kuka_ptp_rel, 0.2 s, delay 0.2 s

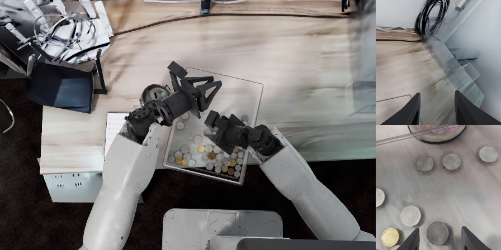R joints -2 -19 39 104 7 -47 36, 427 84 43, 25 63 -74, 90 -43 -6, 37. L joints -7 25 -8 -117 56 41 17, 513 89 258, 57 -80 -19, -58 -56 59, 33. Camera 211 143 1244, 19 1 -98, 3 -100 0

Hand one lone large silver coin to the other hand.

R: PTP_REL {A1 0.09, A2 0.35, A3 -0.24, A4 -0.03, A5 0.95, A6 -0.13, A7 0.87}
R: GRIP(36.9)
L: PTP_REL {A1 0.32, A2 1.30, A3 -0.66, A4 0.09, A5 1.22, A6 -0.65, A7 -0.69}
